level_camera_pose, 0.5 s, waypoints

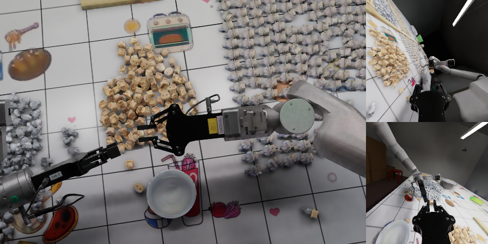R -64 746 236, -99 -1 -12, -11 -30 95, 13. L -127 762 208, 91 3 40, 20 -90 -38, 39. Camera 894, 0 95 33, 100 0 0
R484686309401499488489470595013 L468691302591503540520410462039

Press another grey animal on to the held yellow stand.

R484686309401499488489470595000 L458697296588539525546436439042
